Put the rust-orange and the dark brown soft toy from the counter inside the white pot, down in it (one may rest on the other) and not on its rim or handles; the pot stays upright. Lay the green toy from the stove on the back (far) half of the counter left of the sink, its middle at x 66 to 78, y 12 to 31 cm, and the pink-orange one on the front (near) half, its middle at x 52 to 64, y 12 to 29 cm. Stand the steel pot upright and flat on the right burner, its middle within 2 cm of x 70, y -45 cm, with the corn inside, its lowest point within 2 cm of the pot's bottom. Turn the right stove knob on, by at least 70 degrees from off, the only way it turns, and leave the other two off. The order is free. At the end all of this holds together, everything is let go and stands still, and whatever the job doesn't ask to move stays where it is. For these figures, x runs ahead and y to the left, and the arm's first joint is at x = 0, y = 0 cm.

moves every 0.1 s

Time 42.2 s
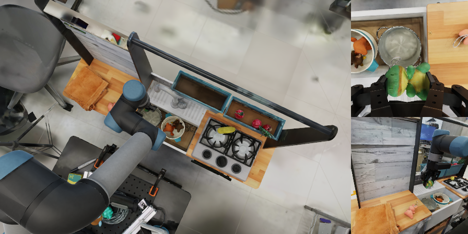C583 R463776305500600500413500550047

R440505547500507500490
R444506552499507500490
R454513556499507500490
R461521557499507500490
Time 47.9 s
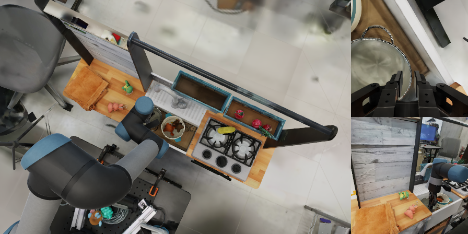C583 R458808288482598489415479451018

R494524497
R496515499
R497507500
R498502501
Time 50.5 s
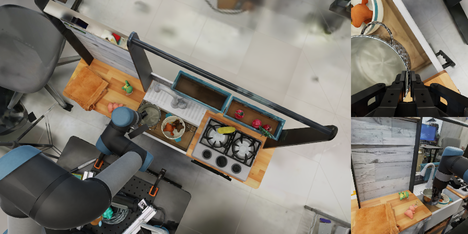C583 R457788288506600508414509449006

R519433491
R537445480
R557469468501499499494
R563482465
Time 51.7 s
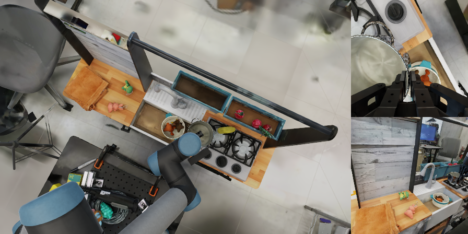C583 R522769261505599509417509445006

R574497479500499500494
R574498478
R574497478500498500494
R574498478
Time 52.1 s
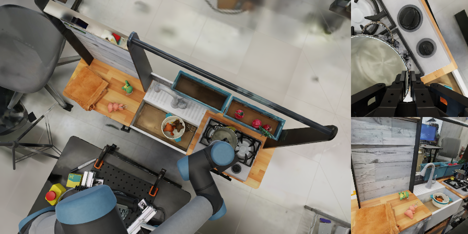C583 R549768254505599509418509444006

R574499478
R574500477500499500494
R557512482
R540524487
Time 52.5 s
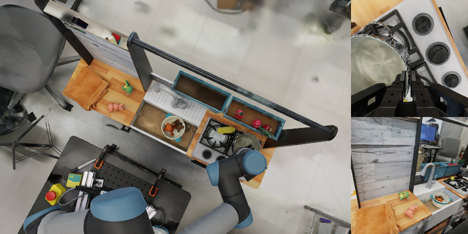C583 R571769248505599509419510443006

R517529494
R508525496
R501519498
R501516498
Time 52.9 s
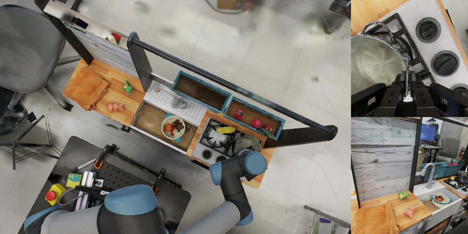C583 R575779246505599509419509443006

R501509498
R501504498
R501501498
R501501498
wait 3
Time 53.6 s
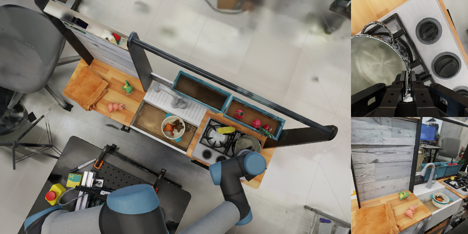C583 R575781246505599509419510443006

R500500499500499500514
R500500500500499500512
R499492499500500500512
R499484499
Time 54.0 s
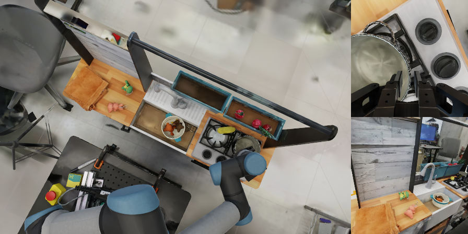C583 R575781246505599509419509442018

R499473498501508499500
R500467498502515498500
R496466503505528497500
R493469509508536496500
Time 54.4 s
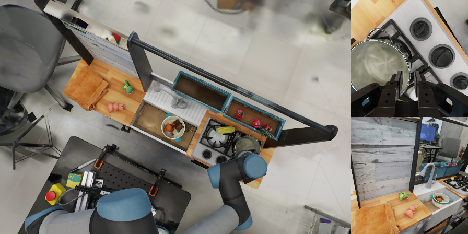C583 R574771245509599511408512463018

R487480519510542495500
R484489525511542496500
R482496529512541497500
R483498529513541497500
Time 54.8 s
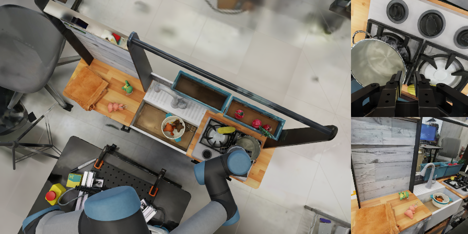C583 R569769252519597515402517511018

R483499530515540497500
R482500530516540498500
R481502528517539499500
R481503528517538500500
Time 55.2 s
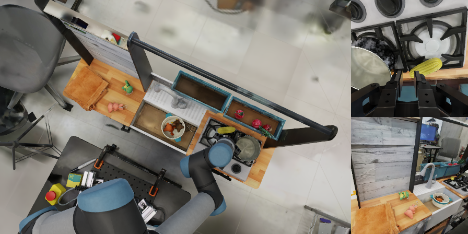C583 R562770263532592521426511566018

R484503524516532501500
R486503521514527501500
R490502514510518501500
R492502511507513500500
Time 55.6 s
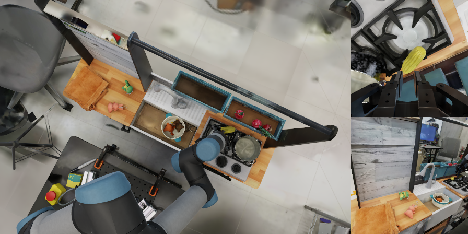C583 R559772269538589524449498586018

R495500506503505500500
R497500504
R498499503
R498498503
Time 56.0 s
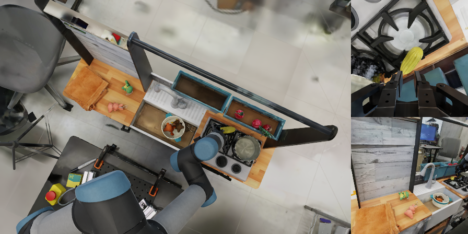C583 R558772270539589525454496588018

R498497503
R499497502
R500497502
R500497501
R500498501
R500498501
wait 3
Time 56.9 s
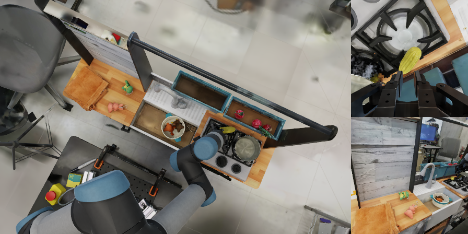C583 R557772270539589525453496588018

hold
R502506502499500502540
R504512505497500504540
R505519507495499506539
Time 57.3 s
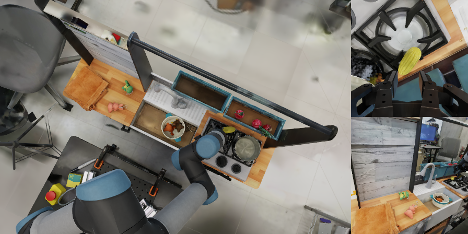C583 R558774272537590523453496588037

R505523507494499506527
R505526506496499505515
R506528506497500504500
R506529505498500503500
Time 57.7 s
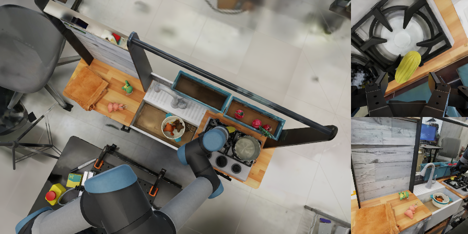C583 R561781274532593519452498588058

R507530504
R505528503
R505526503
R502517501
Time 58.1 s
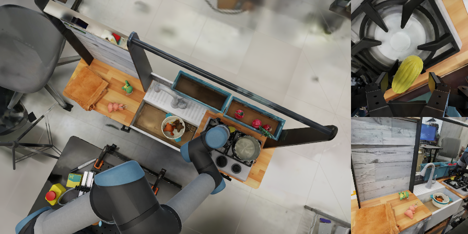C583 R563789276531593519452498588058

R500510500
R498505498
R499505499
R499505498
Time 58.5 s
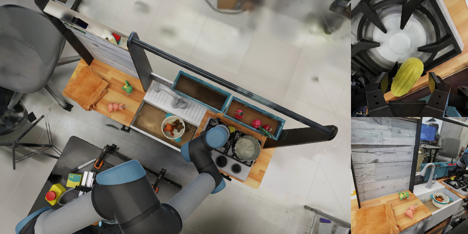C583 R563790276531593519452498588058

R499503499
R499502499
hold
hold
R500501499500500500460
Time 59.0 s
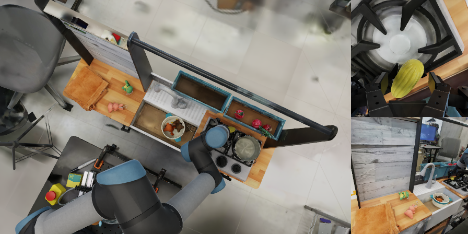C583 R563791276530593518452498588057

R500501499500500500460
R500501500500500500460
R500500500500500500460
R500500500500500500472
